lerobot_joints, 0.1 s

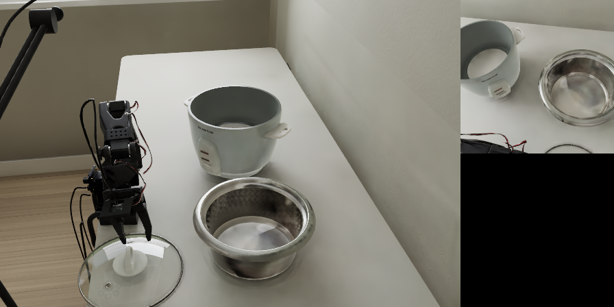R joints 78 -48 61 46 82, 42 -171 85, 9 -52 -85, -99 -9 -5, 35. Camera 206 -766 661, 2 83 -56, 100 -2 0
{"j1.pos": 77.5, "j2.pos": -48.4, "j3.pos": 61.2, "j4.pos": 45.9, "j5.pos": 82.0, "grip.pos": 31}

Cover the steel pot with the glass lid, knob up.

{"j1.pos": 79.8, "j2.pos": -46.2, "j3.pos": 61.2, "j4.pos": 44.6, "j5.pos": 85.3, "grip.pos": 30}
